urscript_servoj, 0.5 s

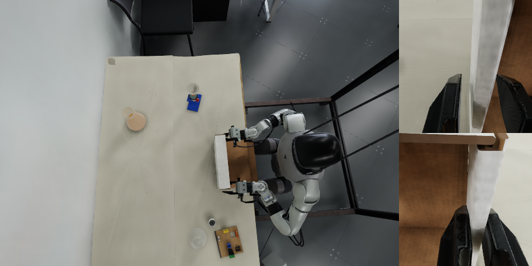R joints 5 -25 16 -37 28 32 -25, 289 -151 65, 95 -1 -31, -1 -100 1, 9. L joints -27 53 -67 -29 -53 -6 69, 297 95 60, 96 -10 -27, -10 -99 0, 28. Camera 417 89 1143, -2 -25 -97, -100 10 0
servoj([0.0834, -0.4425, 0.2741, -0.6392, 0.4909, 0.5540, -0.4423]) # right
rq_move(228) # right
servoj([-0.4785, 0.9319, -1.1678, -0.5090, -0.9213, -0.1084, 1.2116]) # left
rq_move(169) # left

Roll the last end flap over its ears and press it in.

servoj([0.0820, -0.4419, 0.2748, -0.6392, 0.4930, 0.5532, -0.4413]) # right
rq_move(255) # right
servoj([-0.4699, 0.8549, -1.1217, -0.5117, -0.8876, -0.0477, 1.3046]) # left
rq_move(255) # left
